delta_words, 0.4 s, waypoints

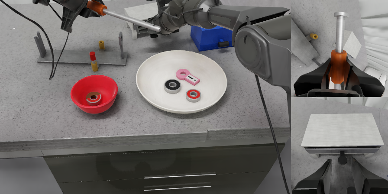R 25 437 701, -25 65 72, 94 0 34, 37. L -130 331 629, 41 70 58, 40 -71 58, 24. Camera 480, -2 72 69, 100 2 0

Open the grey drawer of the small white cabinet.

R up 6 away 2 cw 1 close 13 L right 0 tipaway 0 close 24
